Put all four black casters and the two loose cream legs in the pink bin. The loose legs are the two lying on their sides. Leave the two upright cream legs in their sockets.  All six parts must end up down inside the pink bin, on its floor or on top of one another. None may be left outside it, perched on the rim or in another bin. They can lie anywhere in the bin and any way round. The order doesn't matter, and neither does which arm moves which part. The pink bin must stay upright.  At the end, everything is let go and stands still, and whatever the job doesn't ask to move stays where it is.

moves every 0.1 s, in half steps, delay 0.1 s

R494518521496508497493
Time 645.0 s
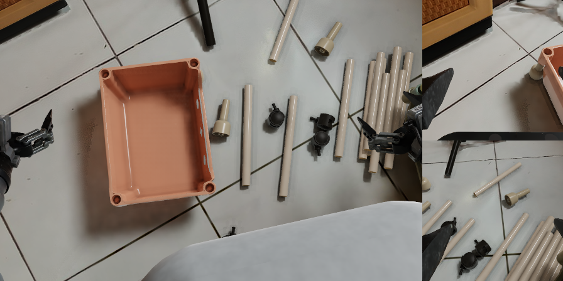C579 R581740319463559571587497548101e631650192 L414737315506557582600501492102e435680167

R489534541491518496493
R479546561485532495480
R475554571479542494483
R465546573476544498476
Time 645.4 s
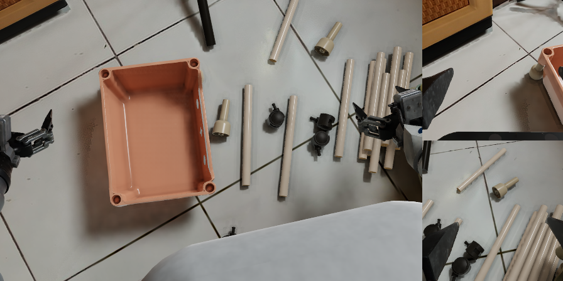C579 R580750329482570569596496528082e623664198 L414737315506557582600501492102e435680167

R467542571476544498484
R472540568478544500487e418602593
R472542564475544504494e472566631
R479546563475544502500
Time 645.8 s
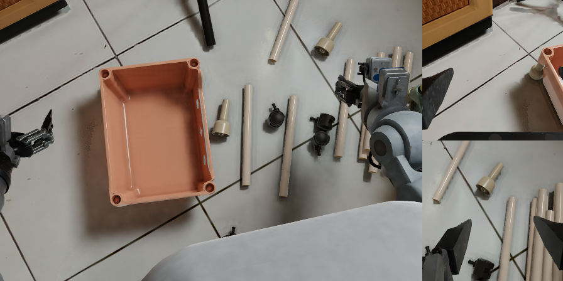C579 R575759341503582557600499495064e606686215 L414737315506557582600501492102e435680167

R480546566475542502500
R473554562474544510500e419546626
R481552570476546510500e408536626
R478564575478544510500
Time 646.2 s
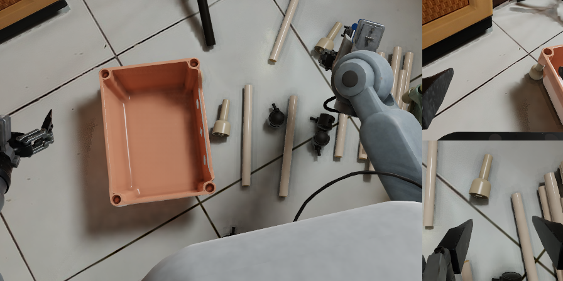C579 R571769354515591538593500464064e594694240 L414737315506557582600501492102e435680167

R476572579477542512500
R487566559484526507500e465488607
R497556540493510503500e509480575
R510536514
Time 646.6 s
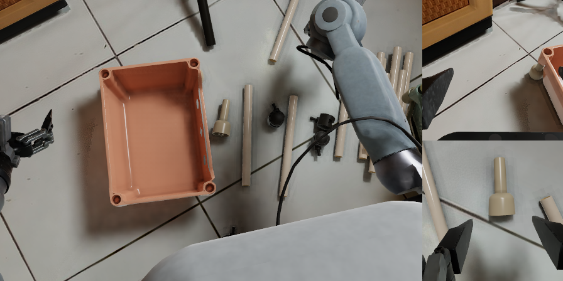C579 R568781367516595527585501447064e582695259 L414737315506557582600501492102e435680167

R502514502
hold
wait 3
R502518502
R503536505
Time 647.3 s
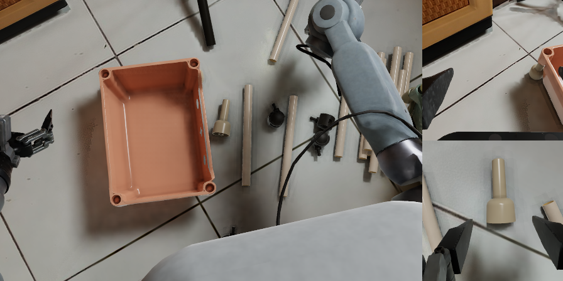C579 R568784367515595526585501447064e584694263 L414737315506557582600501492102e435680167

R509546504
R509546506e521484532
R509538508e525482533
R515530507
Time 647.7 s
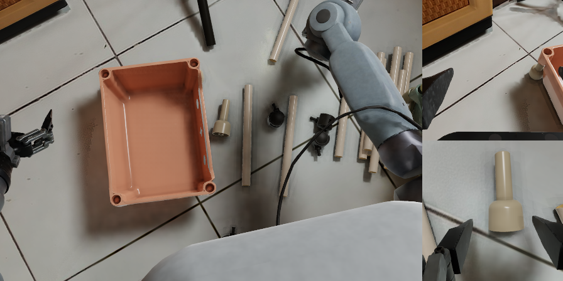C579 R569792369516595526585501447064e585692267 L414737315506557582600501492102e435680167

R508522503500500498491
R504514501500500498491
R500506500500500500460e514492513
R498502502500500500460e518490513
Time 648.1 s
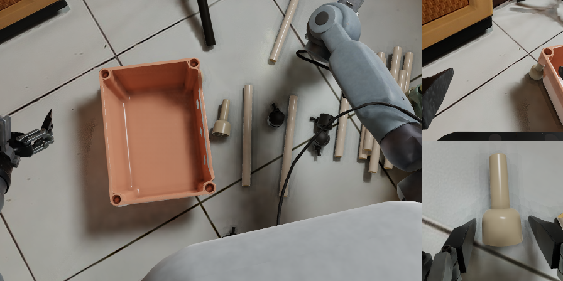C579 R569795369515595526584501446046e586691270 L414737315506557582600501492102e435680167

R506498503500498498460
R500498500500500500461
R500500500500500500461
R500500500500500500461
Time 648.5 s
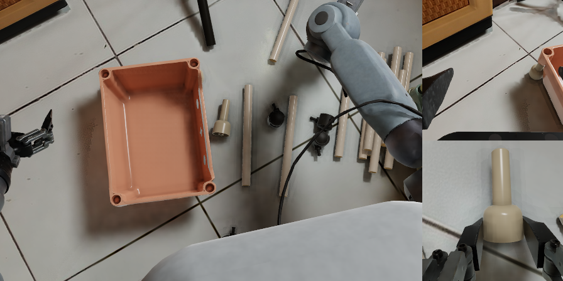C579 R570795370516595526584500447039e589690270 L414737315506557582600501492102e435680167

R494470491
R487442481
R461410469502488500490
R439394457504476501490
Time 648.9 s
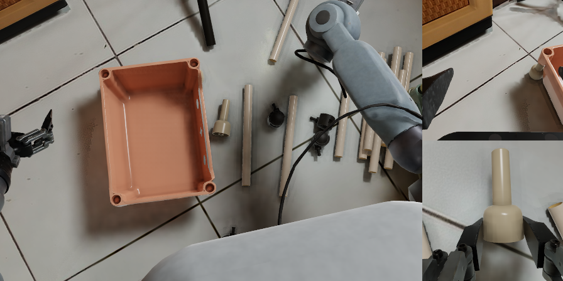C579 R568786365517595525586499448039e592690267 L414737315506557582600501492102e435680167

R412402446506462501490e556494461
R397416441508452499490e561484476
R388438433508442499490
R381450428506438501490
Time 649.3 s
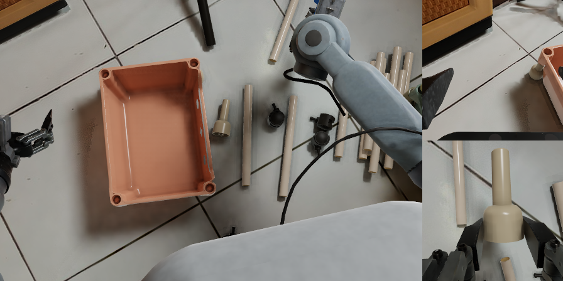C579 R549769354508594533597500477039e602689261 L414737315506557582600501492102e435680167

R388462431506440499490
R387470437508440501490e539470529
R389482437508440501490e537464545
R394484444508438501490
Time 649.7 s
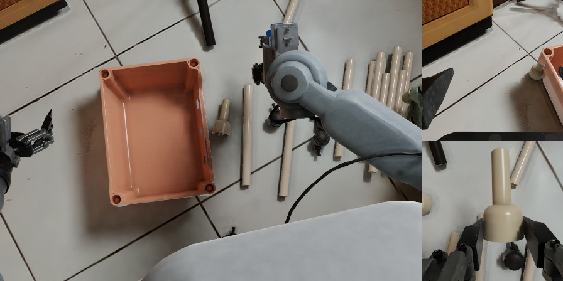C579 R527764341492592538598500519039e607685263 L414737315506557582600501492102e435680167

R384494443506438503490
R386502447506440501490
R381518450506442503490e477478573
R378532454506442503490e461478580
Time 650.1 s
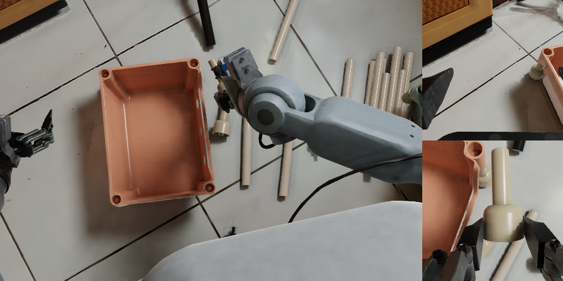C579 R502764330473590534580501559039e605681273 L414737315506557582600501492102e435680167

R388558470506448501490
R394574481504452503490
R421592500502468500490
R442600518502480498490e412496549
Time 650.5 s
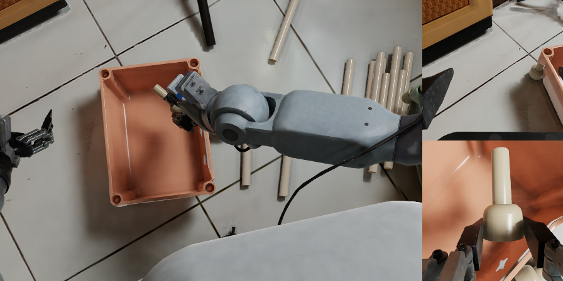C579 R479777325460588526557502582039e593679286 L414737315506557582600501492102e435680167

R464586520503492496490e424496537
R483566525503498494490
R491546517
R492532513
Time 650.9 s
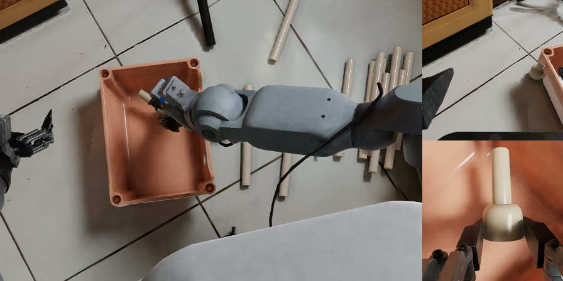C579 R473791328460588525553500585039e581679291 L414737315506557582600501492102e435680167

R496518509500500500514
R497508504500500500513e489488516
R500502502500500500511e495488517
hold
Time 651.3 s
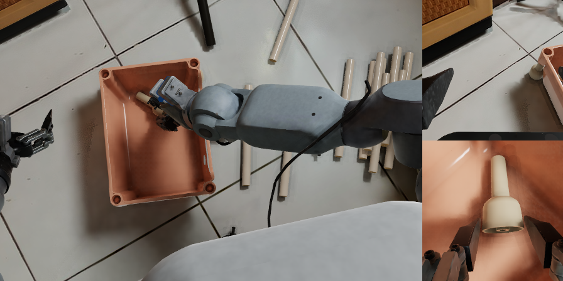C579 R472793329460588525553501584050e578679292 L414737315506557582600501492102e435680167

hold
hold
hold
R512474492502494498500
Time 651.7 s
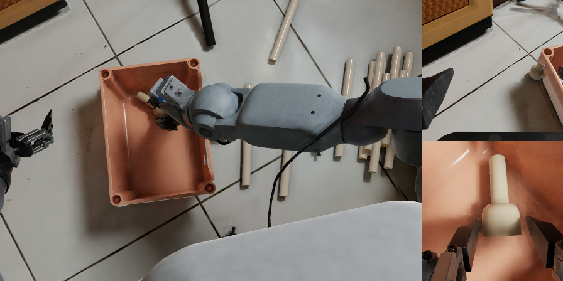C579 R472793329460588525553500585050e580677294 L414737315506557582600501492102e435680167

R523448484502488498500
R526434482504470499500
R524434480507454497500
R529442485509448497500e535414565
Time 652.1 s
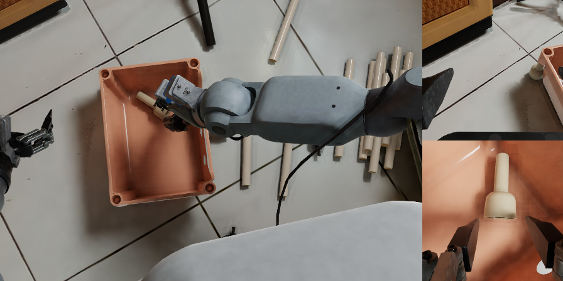C579 R478783326458589519536497593050e587670299 L414737315506557582600501492102e435680167

R531452485509446497500e525412563
R536462490511446496500
R536468490511448498500
R541474489510448500506
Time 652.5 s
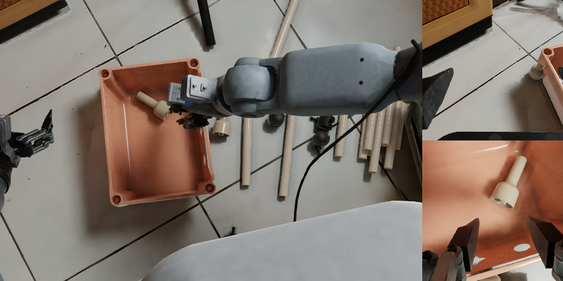C579 R484774323454588508498490600050e593655309 L414737315506557582600501492102e435680167

R544478492508448499506
R546484494508448499508
R545488500510450502505
R551498501510450502506
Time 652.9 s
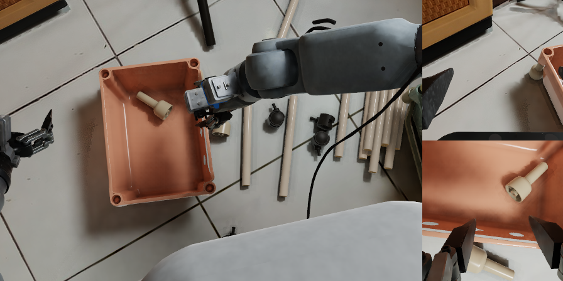C579 R492770321452587495461484591059e595644314 L414737315506557582600501492102e435680167

R555504502510450502500
R556510504508450503500
R560516507508450503500e506494499
R563532511508450503500e499512496
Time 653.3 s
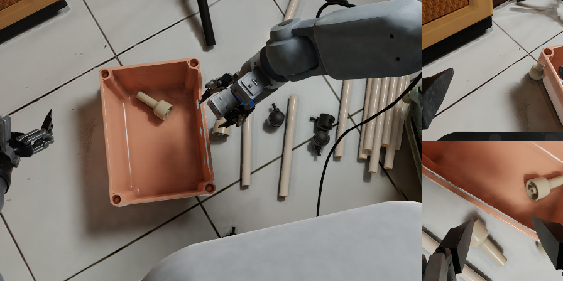C579 R503772320454587482431478568063e595640315 L414737315506557582600501492102e435680167

R559544509505452507500
R541558507504474503500
R527564507502494498500
R511540498
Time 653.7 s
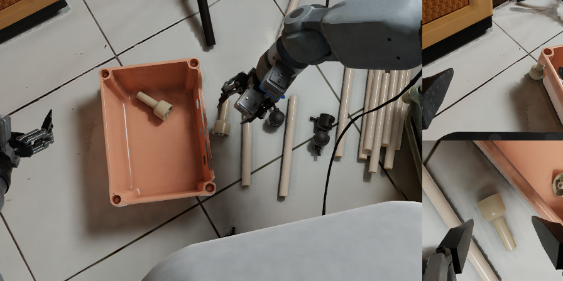C579 R511781321456586474419474552063e593643315 L414737315506557582600501492102e435680167

R506516499
hold
hold
hold
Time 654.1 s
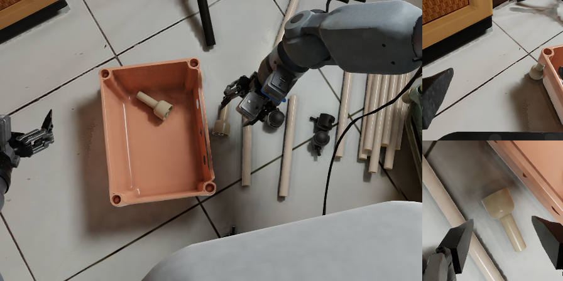C579 R512783321456586474418474552063e591646314 L414737315506557582600501492102e435680167

R494508497508486501500
R491514494516472503500
R486520487519468505494
R486524489519468505494
R486530485511478504495
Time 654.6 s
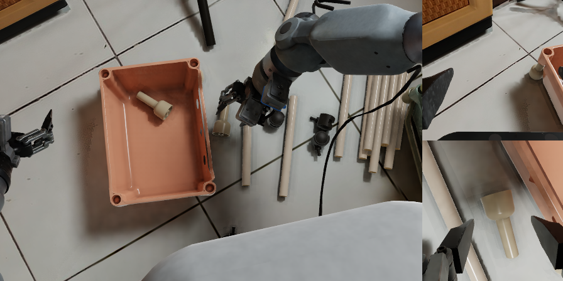C579 R509787320459588477411466529058e588647315 L414737315506557582600501492102e435680167

R484532485506488501500
R494532491
R491526492
R497518495
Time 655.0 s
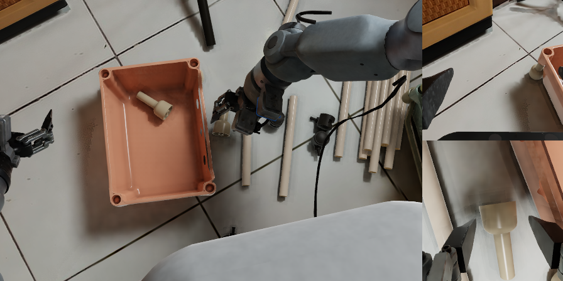C579 R506793318459588477409465523057e583650314 L414737315506557582600501492102e435680167

R498512498
R500506500500500500460
R500502498500500500460
R500500498500500500460
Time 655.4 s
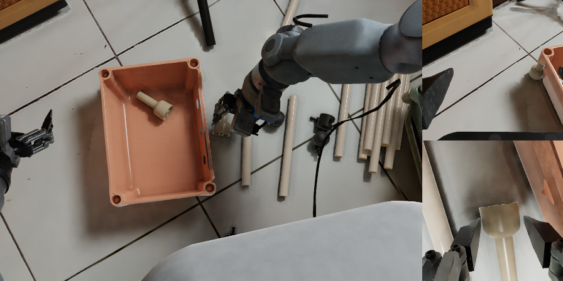C579 R506794318459588477409465523039e582652314 L414737315506557582600501492102e435680167

R500500498498500500461
R500500498498500500461
R500502500500500500461
hold
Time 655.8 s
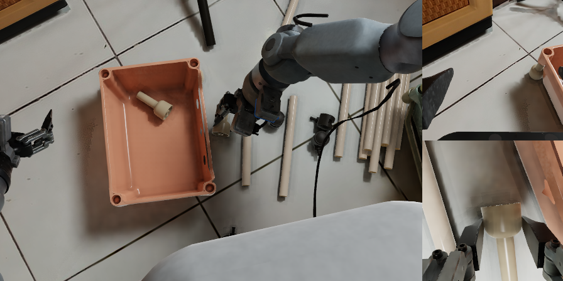C579 R506794318460588476409465523039e583651314 L414737315506557582600501492102e435680167

R508476499
R516450503
R518414493499504496490
R515390474498510489490
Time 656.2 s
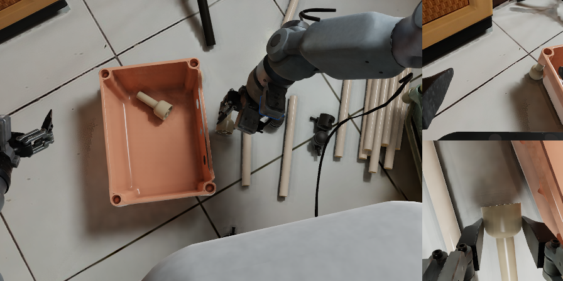C579 R510785318461589477409467525039e588645315 L414737315506557582600501492102e435680167

R488386445496512487490
R464394427494512487490e534454502
R438422416492512486490e501488504
R425446420492514486490
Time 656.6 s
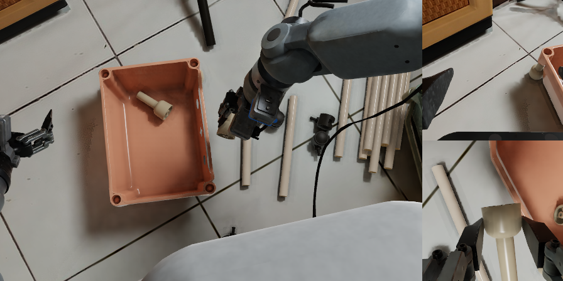C579 R507767308470593479409479536039e592635318 L414737315506557582600501492102e435680167

R412486425493514484490
R410516433491516484490
R416558446491516484490
R424586462491516482490
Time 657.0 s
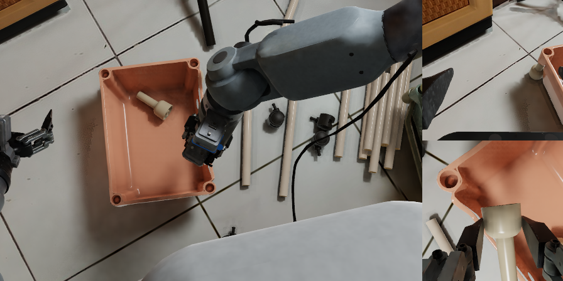C579 R489769294478595476412492546039e578643317 L414737315506557582600501492102e435680167

R443596476493514484490e422596462
R458592486496512491490e445592454
R479576494499510496490
R487558496
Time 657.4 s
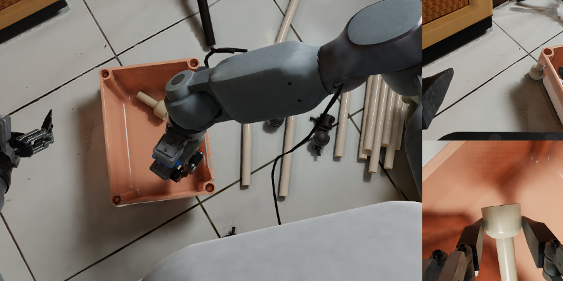C579 R480786289483595474415500553039e564658312 L414737315506557582600501492102e435680167

R494540499
R500532498
R500518498500500498514e503526482
R500508500500500500512e509524483
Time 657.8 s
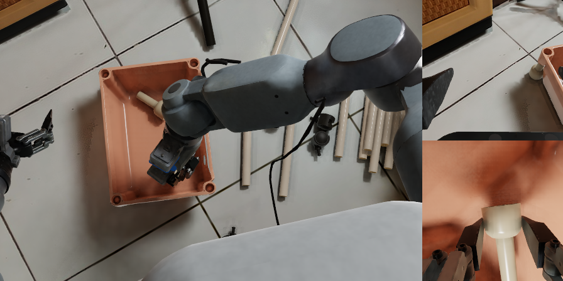C579 R479793289484595475415500552040e561663308 L414737315506557582600501492102e435680167

R496500497498502502511
hold
hold
hold
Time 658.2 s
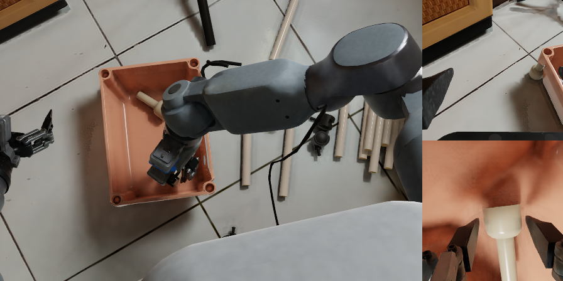C579 R478793289483595474415500553051e564663308 L414737315506557582600501492102e435680167

hold
R507472507
R513442517
R529408532
R545390534502500500500
R576404538504500499500e602446520
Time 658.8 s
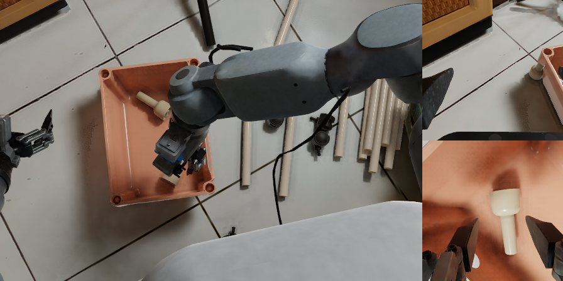C579 R486778295485596475416501554051e574656312 L414737315506557582600501492102e435680167

R594422533e611452506
R615452527502500498500
R621468530504498499500
R628488523505498497506
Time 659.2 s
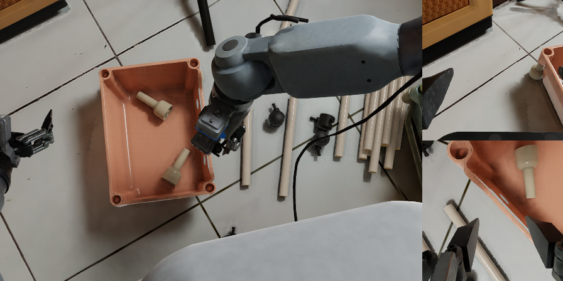C579 R508767303485596477416500554051e595646312 L414737315506557582600501492102e435680167

R632498526505500497506
R630508521503498496507e595480456
R630514523505500497500e590486451
R627524519
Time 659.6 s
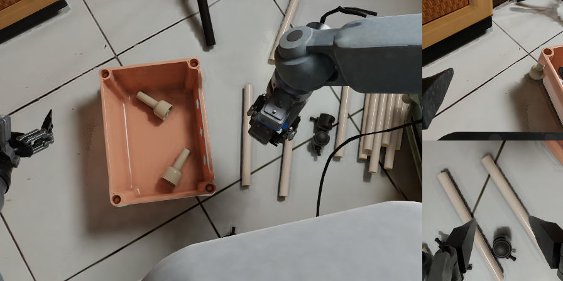C579 R536768309488597481415500553058e613640306 L414737315506557582600501492102e435680167

R627530519502500498500
R625544518
R617554515
R579558510e517520475
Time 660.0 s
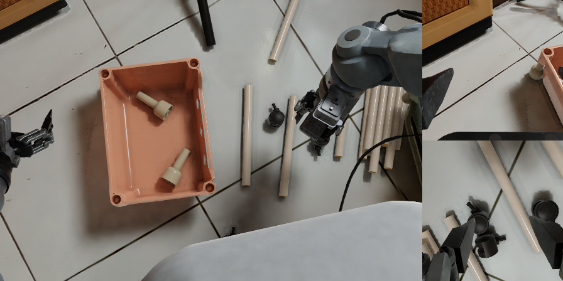C579 R559776313488598482415499553059e623638299 L414737315506557582600501492102e435680167

R548556505e501532484
R512532502
R504510503
R497500504
